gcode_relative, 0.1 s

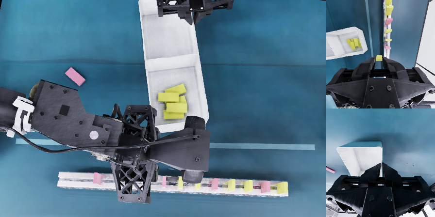R 246 -49 65, 0 -1 -100, 12 -99 1, 2. L -75 35 142, 0 -22 -98, -100 5 -1, 19. Camera -167 6 798, 27 1 -96, 1 -100 -1

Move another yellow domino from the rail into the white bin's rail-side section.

T1 G91 G1 X0.0 Y0.0 Z0.0 A0.0 B0.0 C0.0 S0.0
T2 G91 G1 X27.7 Y-5.7 Z-1.6 A2.3 B-0.3 C0.1 S0.0
